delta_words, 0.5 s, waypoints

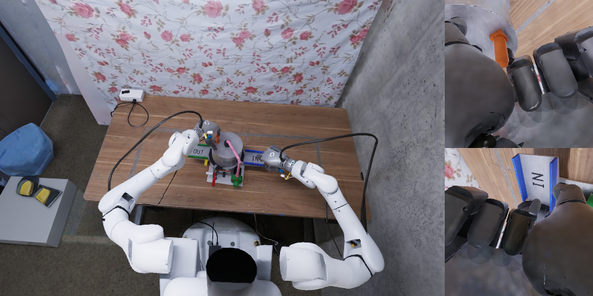R 230 1095 567, 8 93 35, 57 24 -78, 25, tips -58 -146 228, -56 -179 230, -21 -142 134, -1 -145 130, 17 -145 120. L -10 1041 648, -1 100 0, 14 0 99, 58, tips -83 134 217, -84 206 217, -35 150 115, -15 151 116, 7 157 113. Camera 1264, 2 86 51, 100 -2 0

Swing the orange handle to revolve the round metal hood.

R right 0 open 3t500499500m500500500r500500500 L left 4 down 1 near 11 tipaway 0 open 1t500500500i500499500
